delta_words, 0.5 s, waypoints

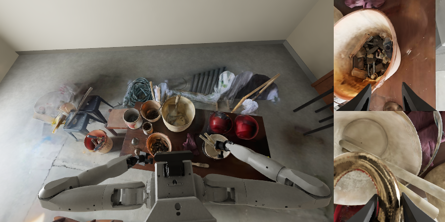R 443 1195 288, -14 96 26, -97 -19 18, 31. L -154 1182 185, 53 82 24, -11 34 -93, 40. Camera 1450, 0 88 47, 100 0 0

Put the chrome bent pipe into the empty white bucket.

R left 5 down 86 near 6 tipaway 4 cw 7 tipright 1 close 31 L right 0 open 1
